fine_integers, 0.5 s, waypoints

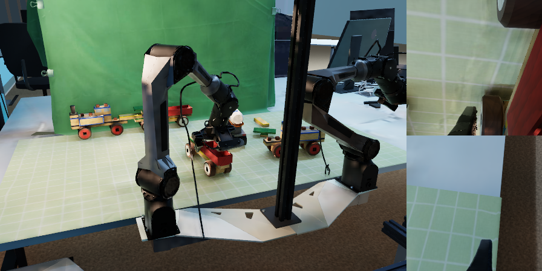R 33 -498 205, 9 -75 -66, -99 -15 4, 72. L 256 73 68, 50 3 -86, -11 99 -2, 79. Camera -689 424 499, 88 -31 -36, -33 -94 0
3347,-49788,20529,18617,-15707,8138,7192,25582,7321,6850,-1481,26076,53,7872

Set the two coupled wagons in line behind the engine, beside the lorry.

3335,-49792,20520,18622,-15706,8126,7164,25689,7919,5684,-1305,26146,418,7826
